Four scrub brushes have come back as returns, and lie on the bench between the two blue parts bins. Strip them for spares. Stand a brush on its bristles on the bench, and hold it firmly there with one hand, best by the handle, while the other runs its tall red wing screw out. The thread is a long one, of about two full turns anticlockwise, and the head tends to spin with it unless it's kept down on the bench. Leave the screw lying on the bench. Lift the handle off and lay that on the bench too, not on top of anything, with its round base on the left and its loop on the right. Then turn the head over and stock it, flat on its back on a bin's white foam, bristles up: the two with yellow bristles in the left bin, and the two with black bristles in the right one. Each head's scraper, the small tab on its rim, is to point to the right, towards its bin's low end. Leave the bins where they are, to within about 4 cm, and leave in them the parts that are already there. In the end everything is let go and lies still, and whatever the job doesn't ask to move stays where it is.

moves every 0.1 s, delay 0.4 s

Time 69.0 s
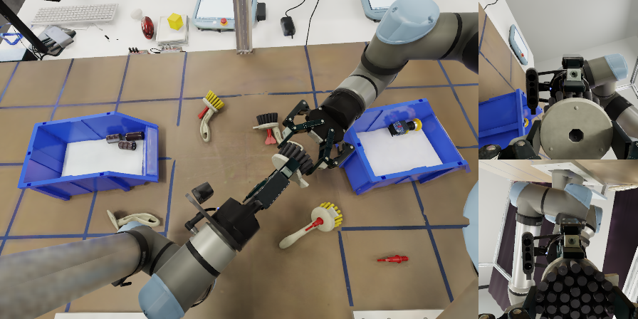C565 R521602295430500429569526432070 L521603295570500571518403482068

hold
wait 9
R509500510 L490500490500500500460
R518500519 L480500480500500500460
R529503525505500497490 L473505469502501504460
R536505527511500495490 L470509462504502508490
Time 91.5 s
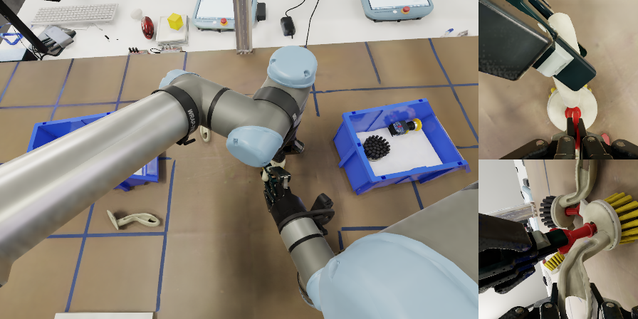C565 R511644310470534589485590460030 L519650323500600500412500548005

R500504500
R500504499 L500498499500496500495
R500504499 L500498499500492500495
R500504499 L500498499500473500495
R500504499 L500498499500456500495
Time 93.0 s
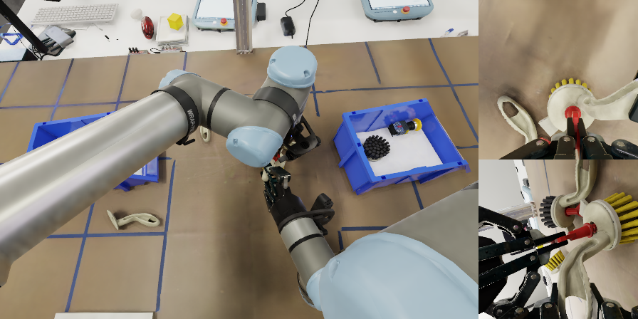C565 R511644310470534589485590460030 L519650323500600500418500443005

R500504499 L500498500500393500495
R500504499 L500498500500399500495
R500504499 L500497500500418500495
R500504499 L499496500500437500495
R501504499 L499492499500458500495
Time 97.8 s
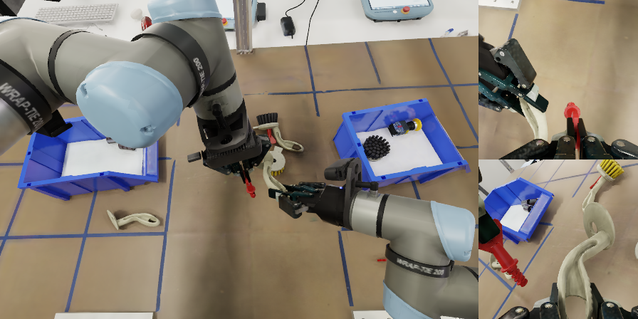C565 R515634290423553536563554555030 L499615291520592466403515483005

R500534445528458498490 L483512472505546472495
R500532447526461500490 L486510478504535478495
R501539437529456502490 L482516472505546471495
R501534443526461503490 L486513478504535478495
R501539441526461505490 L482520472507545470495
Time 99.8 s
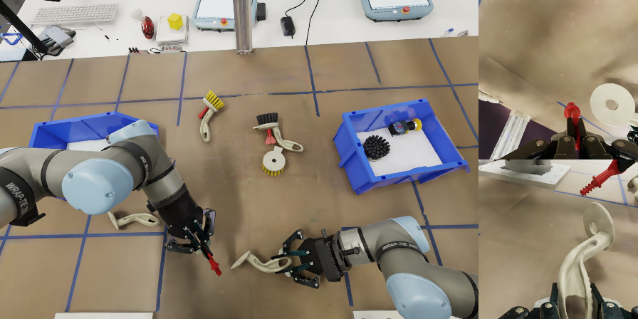C565 R515667251414548483475489596030 L475649254539564433579515560005

L499511498
L499507498
L499504499
L499502499
L499502499
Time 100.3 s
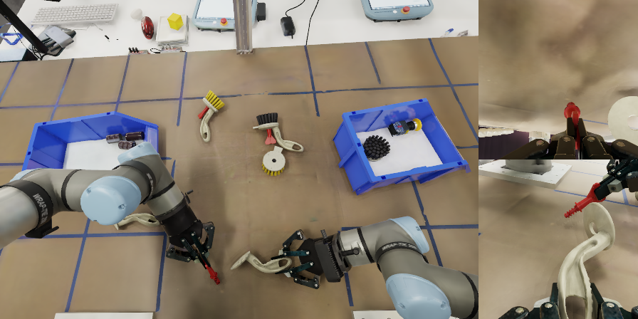C565 R515667250414548483475489596030 L473658251540561432586500551005

hold
hold
hold
hold
hold
hold
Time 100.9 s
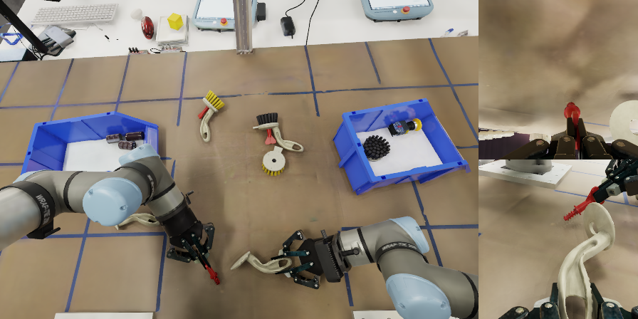C565 R515667250414548482475489596030 L473659251540561432586500551005

R500500501500500500518 L501499500500500500523
R500500501500500500518 L501499500500500500523
R500500501500500500518 L501499500500500500523
R500500500500500500518 L501499500500500500523
R500500500500500500517 L501499500500500500513
L500500501
L500500501
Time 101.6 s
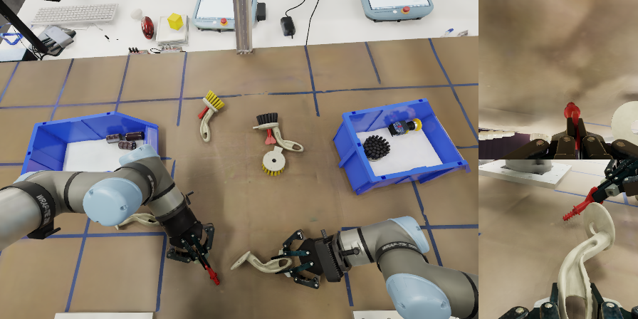C565 R515667250414548483475489596030 L473660251540561432586500550010

hold
hold
hold
hold
hold
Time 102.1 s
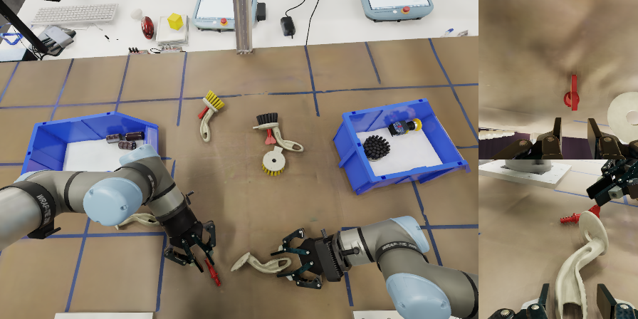C565 R515667251414548483475489596048 L473659251540561432586500550028

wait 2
R501499500 L499498501
R503497500 L499497502
R514486503500500500540 L494484510500500500540
R524475505501500500540 L489473518500500500540
R531466514503498498540 L485459528499500499540
R534461521506497495540 L483449536498500497540
R524467542514492487531 L486441547494498491540
R514473561522488479515 L489436556490497485533
R503480581528482471500 L493430566487495479521
R495484596533477465500 L496426573484494474522
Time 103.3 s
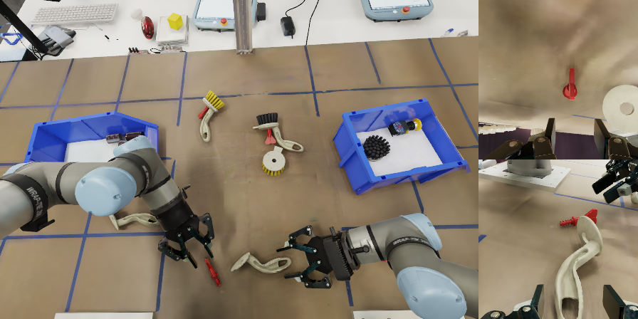C565 R519663252414548482474489596067 L471654255540560431586500551049

R490485606534473461500 L497423579482492471513
R487486612534470459500 L497422582482491470500
R485486615532467458500 L497422583482491469500
R484486616529465457500 L497422584482490469500
R485487611524464458500 L498432574484491473500
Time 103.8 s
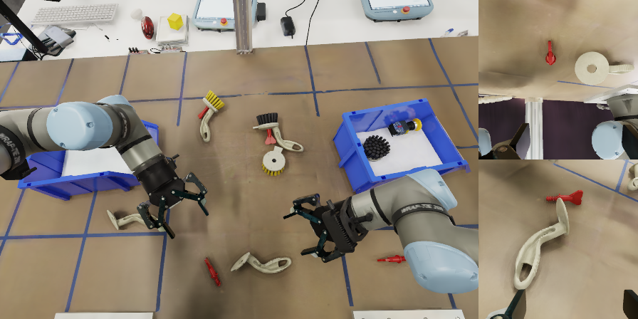C565 R524656270431570483456477587090 L468634272551545427584491554088

R485487605520465459500 L498442564486492477500
R488490582514472467500 L499459545490494484500
R491492561510479475500 L499474529494496490500
R494495538506487484500 L500486516497498495500
R496497522503492491500 L500493508498499497500
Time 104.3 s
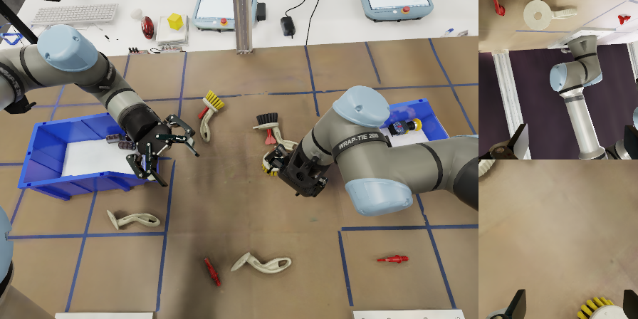C565 R521652304473596493420482557090 L468611296567513427574478564090

R498498512501496495500 L500497504
R498499506501498498500 L500499502
R499500503
hold
hold
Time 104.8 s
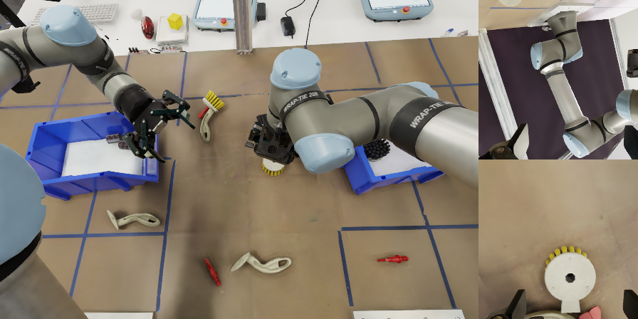C565 R519650321498600500408499538090 L468603305571501429568474568090

hold
hold
hold
R500504500 L500500506
R501509499 L500500514
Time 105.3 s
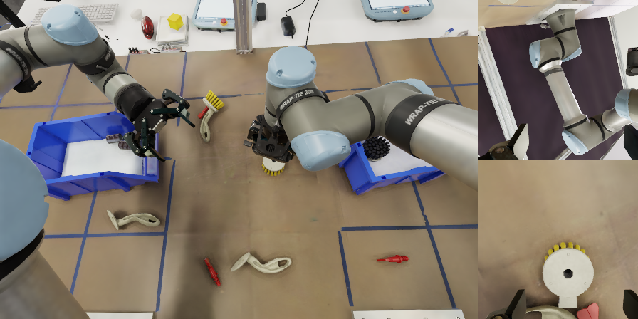C565 R519650322500600500407500537090 L468603306571499429568474569090

R501525499 L499500540
R502539499499501500500 L499500563
R503545499 L500501568
R503546499 L500501565
R503539499 L501501546
R502531499 L501501529
R501521499 L501500515
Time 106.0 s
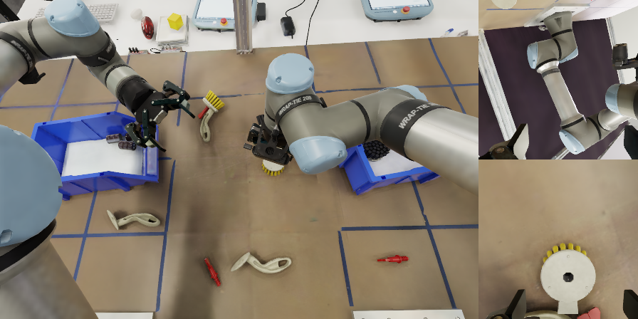C565 R519655323500600500407500537090 L467603314571500430568474569090

R501514500 L501500507
R501508500500501500460 L501500503
R501505500500501500460
R501503500500501500460 L500500498
L500500497
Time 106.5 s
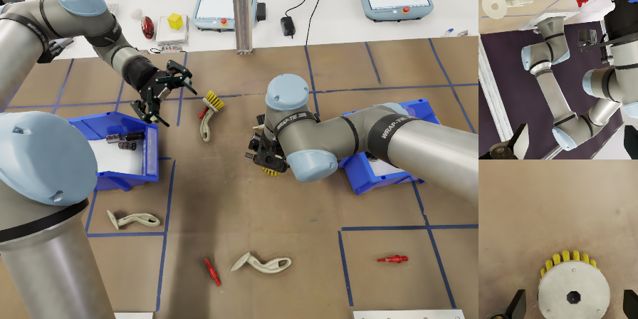C565 R519665322500600500407500537090 L467604327571500430568474569090

R501501499500500500460 L500500497
R501500499500500500460 L500499497
R501500499500500500460 L500498498
R501500499500500500460 L500498499
hold
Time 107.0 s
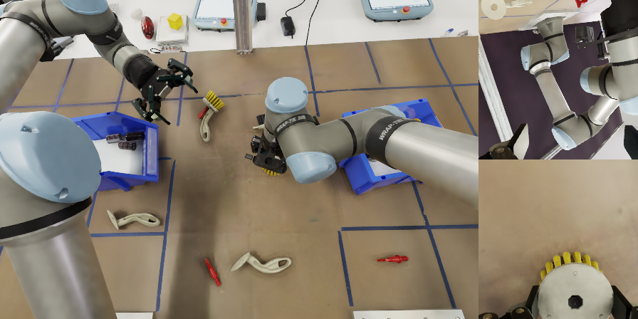C565 R519667322500600500407500538067 L467604328571499429568474569090

hold
hold
hold
hold
hold
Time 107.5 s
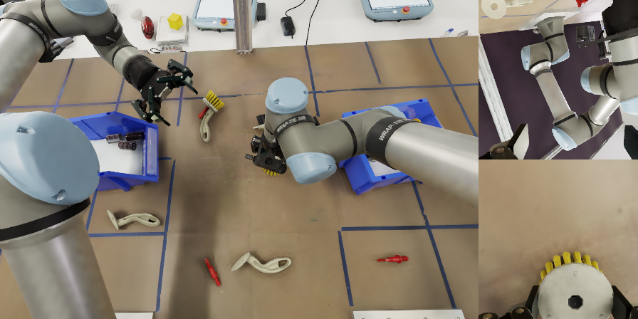C565 R519667323500600501407499538067 L467603328571500429568474569090

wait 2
R501487499
R501474499
R498458499502500502490
R493445501505501505490
R479438499515502516490
R466434498524503526490
R452429495534504537490
R443423494541505545490
R437418492545505550490
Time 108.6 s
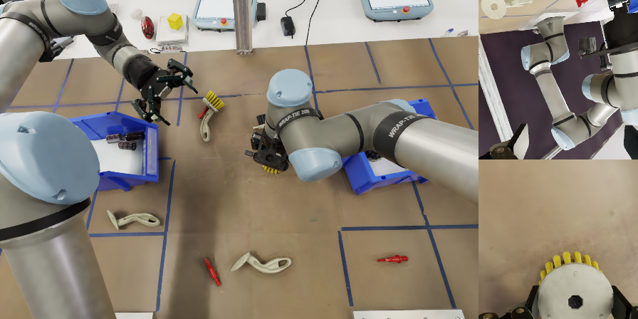C565 R519659322498600502408498538067 L467603328571500429568474569090

R434414490547504553490
R435413489547503553490
R449429488538502543490
R447428487538501544490
R459444487530500535490
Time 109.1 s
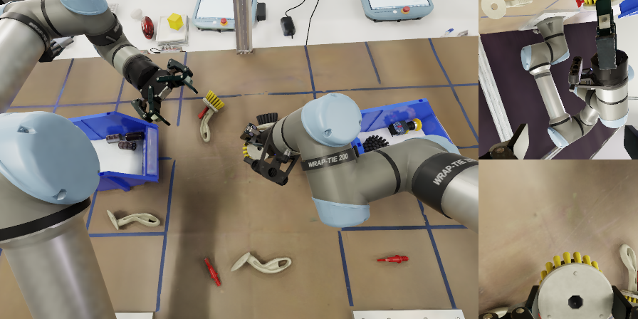C565 R504639322464586536419452534067 L467603328571499429568474569090

R458443487530500536490
R456441487532500538490
R462450489527500533490
R469460490522500527490
R480474492514500518490
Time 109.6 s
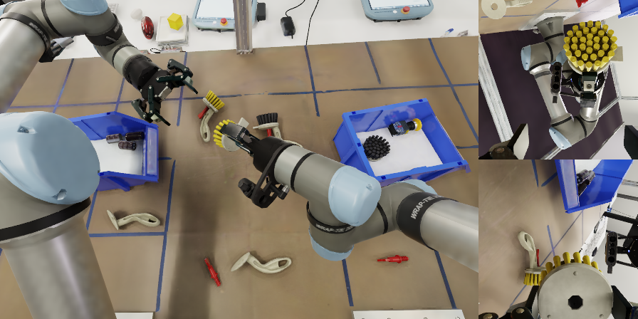C565 R489619321436543564450414508067 L467604328571499429568474569090

R489485494508499510490
R494492497504500505490
R497496499502500502490
R498498499
R499498500
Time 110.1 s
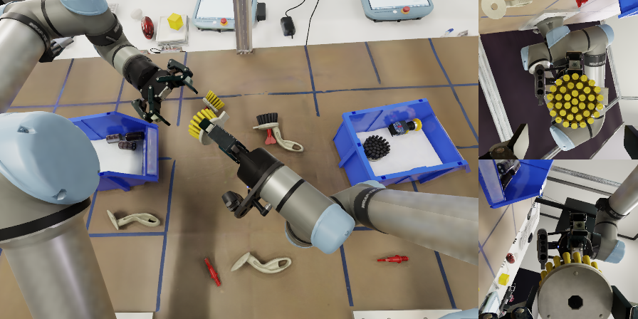C565 R479605319429504571479404485066 L467604328571499429568474569090

hold
hold
hold
hold
L501500498
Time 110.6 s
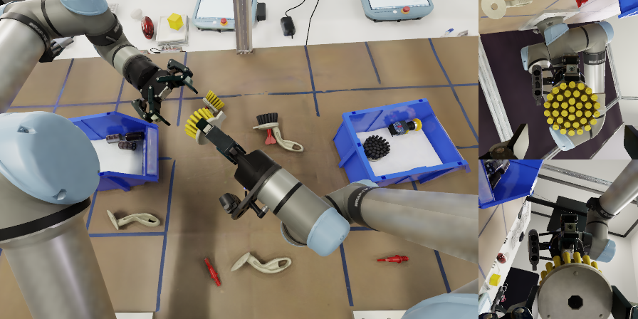C565 R477604318429500571482403482066 L467604328571499429568474569090

L503500497
L510500490
L517501483
L525501476
L529501471
L528501473
L525501476
L518501483
L512501489
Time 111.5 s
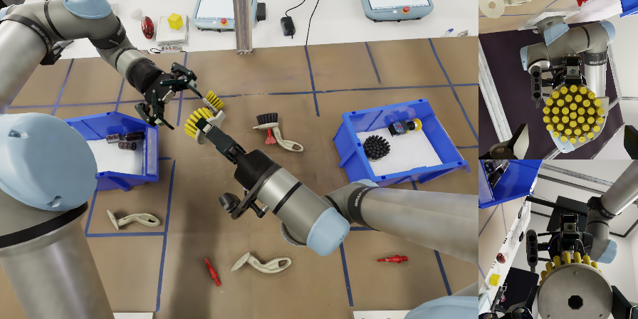C565 R477604318429500571481403482066 L471604324571499429568474569090

L507500493500500500460
L504500496500500500460
L502500498500500500460
hold
L499500501500500500460
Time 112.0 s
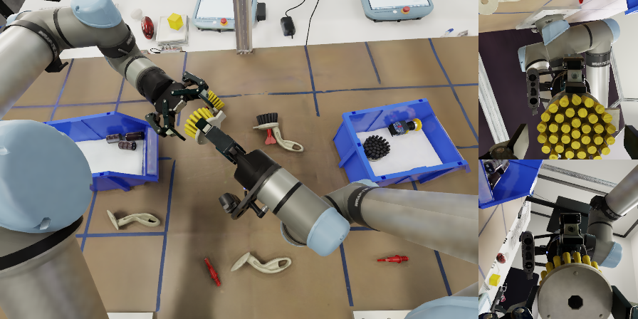C565 R477604318429500571481403482066 L477604318571500429568474569090

L499500501500500500460
L499500501500500500460
L499500501500500500460
hold
hold
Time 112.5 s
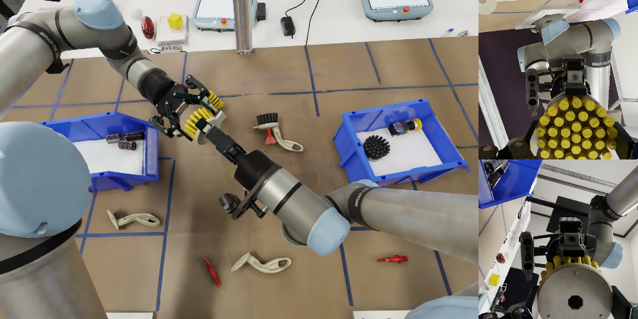C565 R477604318429500570482403482067 L478604317571500430568474569070

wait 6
R500501499500500500524
R500501499500500500524
R500501499500500500524
R500501499500500500524
R500501499500500500523
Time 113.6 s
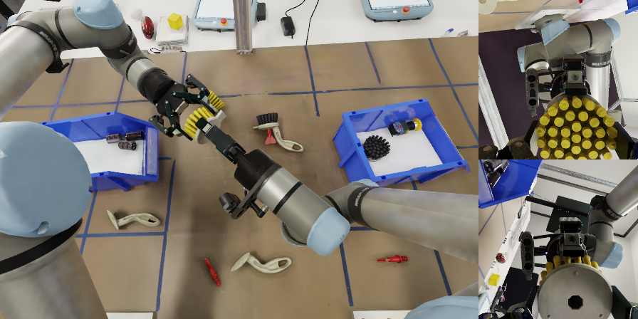C565 R477603318429500571482403482066 L478604317571500430568474569070

R500501499500499500506
hold
hold
hold
hold
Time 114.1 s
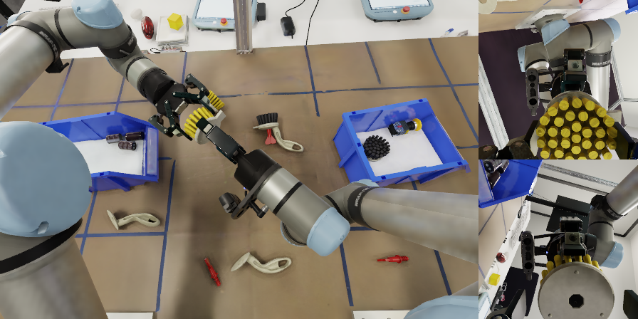C565 R478604318429500571481403482090 L478604317571500430568474569070

hold
hold
hold
hold
hold
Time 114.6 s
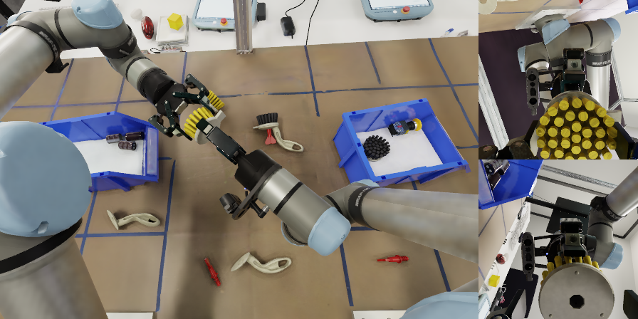C565 R478604318429500570482403482090 L478604317571500430568474569070

L500500501
L499500501
R511500489500500500460 L489500510
R522500479500500500460 L479500520
R528503473495501502460 L467501522504500502490
R530506472491502504490 L459503521509501505490
R517521488474508512469 L441508516519501511490
R503536505459513519485 L425512512528502516490
R489551523444522528500 L409514509535503521490
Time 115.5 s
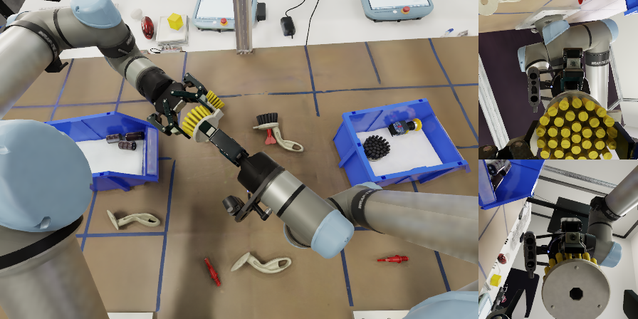C565 R480604316429501570482403482085 L476604319571500430568474569070

R479562533434528534500 L398516508540503524490
R473569540431536539500 L392517508543505526490
R471573543430542541500 L388518508544506528490
R470576544433550542500 L387518509544507529490
R469576544436555542500 L386517509544508530490
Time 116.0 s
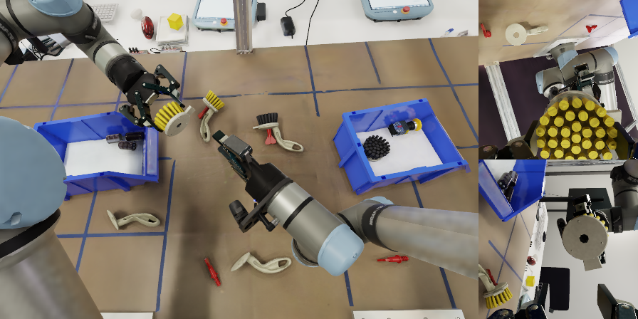C565 R484612314435513575496401514049 L457607324569522431572468562070

R469576544441562542500 L385516509543509531490
R469576545444567541500 L385516509542511531490
R472569540453564536500 L384515509541512532490
R475561536461561531500 L384514509540513533490
R481546526472547522500 L390513508537512532490
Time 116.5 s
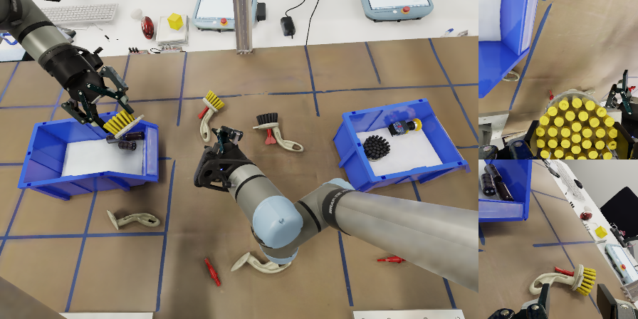C565 R476634328456546577551442563048 L424613327552568448585466541070

R487531517482533515500 L395512507535512531490
R492517509490519508500 L418508505527509525490
R496509504495510504500 L439505503520507519490
R497504502498504502500 L462502501512504513490
R498502500 L478500500507502508490
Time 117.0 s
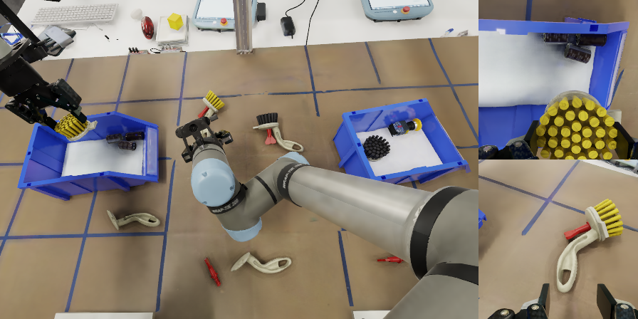C565 R468652339481569569594491534048 L390619330520596480597483518070

L489499500503501504490
L495498500
L497498500
L499498500
L499498500
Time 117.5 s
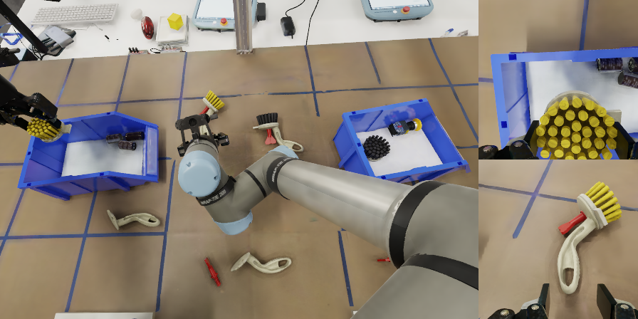C565 R467656341486573567597498523048 L372621332501600499600499509070

hold
hold
hold
hold
hold
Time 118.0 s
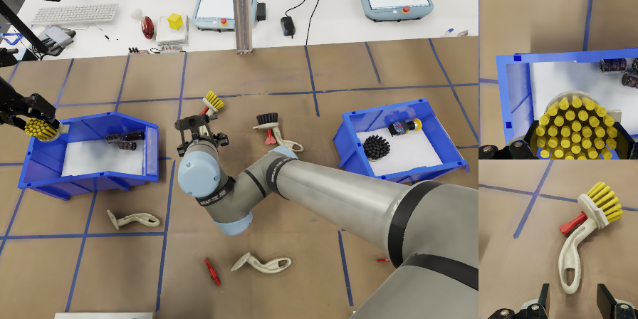C565 R467656341485573567597498523048 L371621332500600499600500509070

hold
R500502504 L500510500
R499505506 L499520500501500501490
R497517517 L498540500
R495528526501501500500 L497559499501499501490
R494534530 L497569499
R493536532 L498574499
R494531527 L499577499
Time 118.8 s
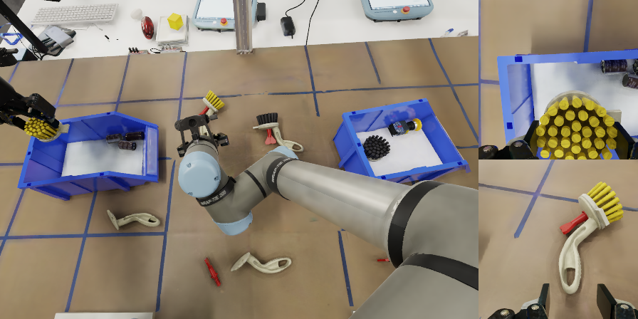C565 R467656341485573567597498523048 L371622332500600500600500509070

R495526522 L500578499
R497519516 L500567498
R498513511 L501556498
R499509507500500500460 L501542498
R500506504500500500460 L501531498
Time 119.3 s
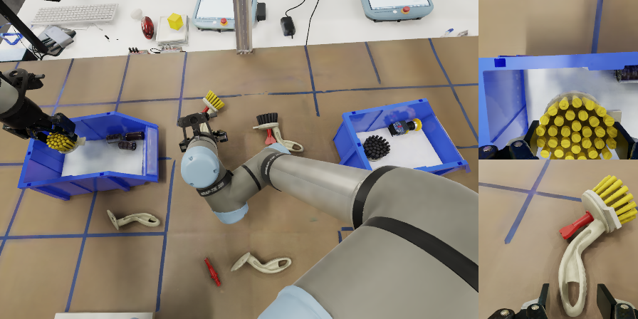C565 R465664349486572568597498523048 L370641332499600501600501510070

R500504502500500500460 L501521498
R500503501 L501513498
R500502501500500500463 L501508499500500500514
R500502500500500500470 L500505499500500500514
R500502500500500500470 L500504499500500500514
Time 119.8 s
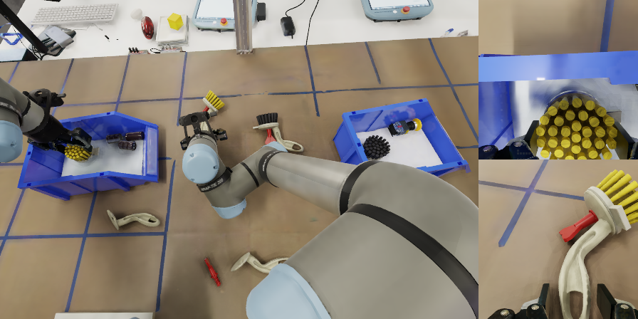C565 R464668352486572568597498523042 L370656332499600501600501510070

R501502500500500500470 L500504499500500500514
R501502500 L501503499500500500513
R501502499 L501502499
R501502499
R501502499
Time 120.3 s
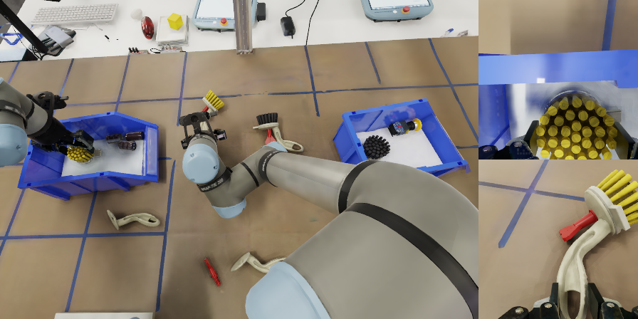C565 R464668352485572568597498523030 L370658332499600502600501510078

R501502499
R501502499
R501502499
R501502499
R501502499
R501502499
R501502499
R501502499
R501502499 L500498500
R501502499 L500496500
R501502499 L499479500
R501502499 L499461500
R501502499 L499436500
R501502499 L500416500
R501502499 L500406500
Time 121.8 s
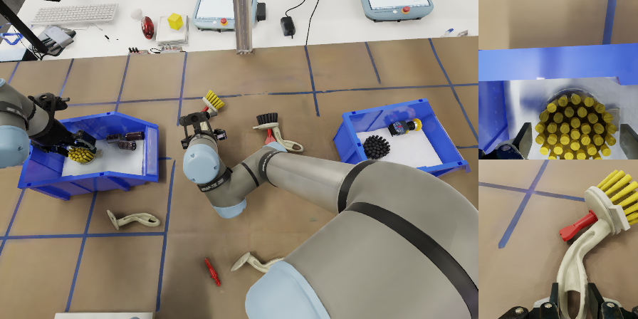C565 R464668353485571569597499523030 L371659331499600501600501510084

R501502499 L500402500
R501502499 L501420500
R501502499 L501439499
R501502499 L501461499
R501502499 L500478499
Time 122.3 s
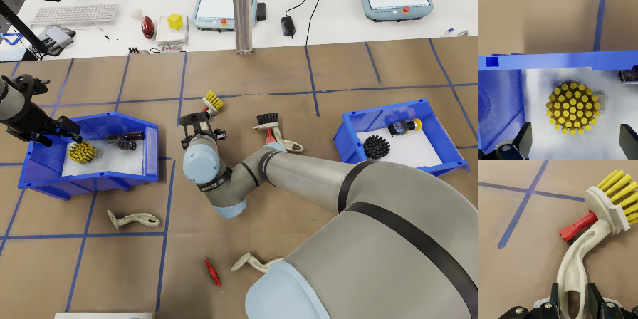C565 R464668353485571569597499523030 L370640332499600501600501510084

R501502499 L500488500
R501502499 L500494500
R501502499 L500497500
R501502499
R501502499
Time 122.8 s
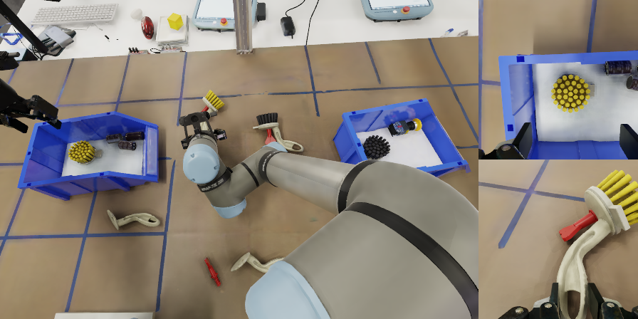C565 R464668353485571569597499523030 L371623332499600501600501510084

R501502499
R501502499
R501502499
R501502499
R501502499
R501502499
R501493499 L502501499500504500460
R501484499 L505501498500509500460
R502468497497499499490 L517501493499529500460
R503453495495499499490 L529502489499547501490
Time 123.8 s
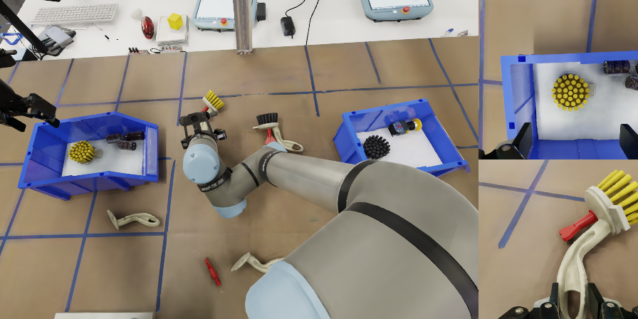C565 R464668353485571569597499523030 L371621332499600502600501510084

R509445485483493499490 L541502484498567501460
R515443474471488498490 L550503481498582501460
R523441460456481497490 L555503479498591501470
R529439449445477497490 L558503477498596501470
R534439441438473499490 L559504476499598501480
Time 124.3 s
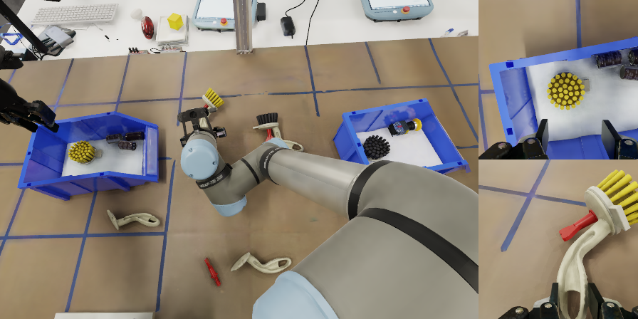C565 R464663352485573566597498523030 L374622330499600502599501489049

R537439436434471501490 L560504476499600501494
R539442432430469503490 L561504476499602501500
R541444429426468505490 L561504475499603501500
R542450426423467508490 L562504475499604501500
R544457423419467510490 L563503475498605501500
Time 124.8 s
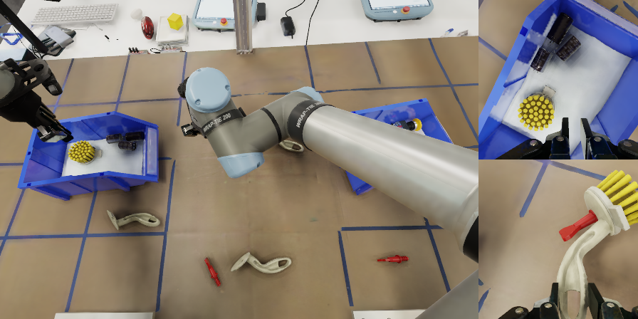C565 R470649342480594526591508540030 L390622324499600501552501415014

R546465421415467513490 L564503474498607501500
R548471419411467516490 L565503474498608501500
R548477420409469518490 L565504474499608501500
R549483420407471520490 L565504473499609501500
R543489431416476519490 L565504473499610501500
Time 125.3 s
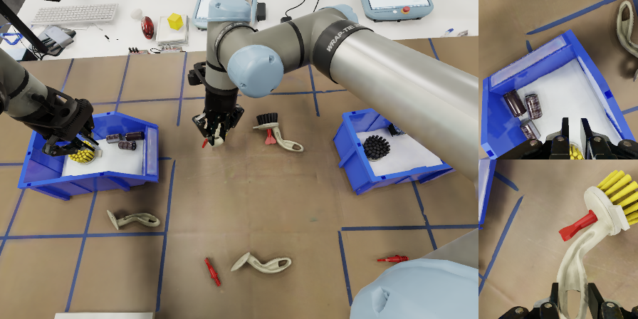C565 R480639326480591464579537549030 L407623318499600501455501411014

R537493442426481517490 L565504473499610501500
R527502459443487514490 L566504473499611501500
R518511475462493509490 L566504473499611501500
R510511488479497506490 L566504473499611501500
R505510495490498503490 L566504473499612501500
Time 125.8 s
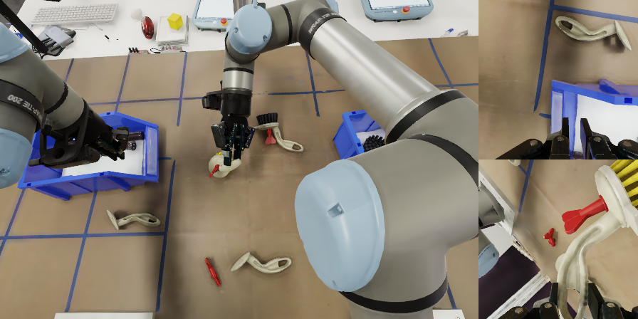C565 R491637307490543410561573529031 L425624311500600501400500493014

R502506498495499501490 L566504473499612501500
R501503499 L566504473499612501500
R500503499 L566504473499612501500
R499502499 L567504473499612501500
R499502499 L567504473499612500500
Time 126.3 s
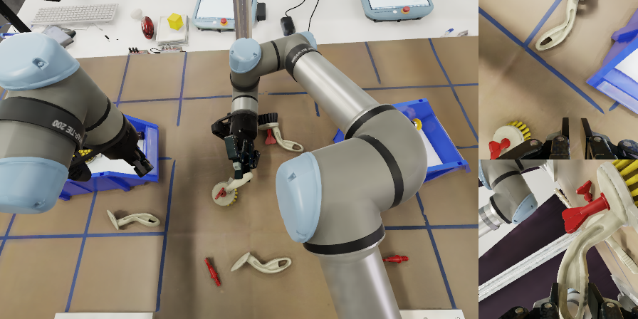C565 R496639299496504400552585501030 L443625304500600501444499583014

R499502499 L566505473499611500500
L566504474499611500500
L567504474499611500500
L561505476500602500500
L556507478500593500500
